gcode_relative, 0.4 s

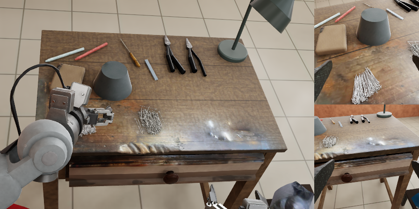R 535 -196 110, 94 18 -28, 18 -98 -2, 100. L 675 176 103, 85 -2 -53, 0 -100 5, 100. Camera 2 -1 874, 69 2 -73, 19 -97 16

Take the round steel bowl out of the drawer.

T2 G91 G1 X85.6 Y-13.2 Z-4.3 A0.6 B9.4 C6.7 S100.4
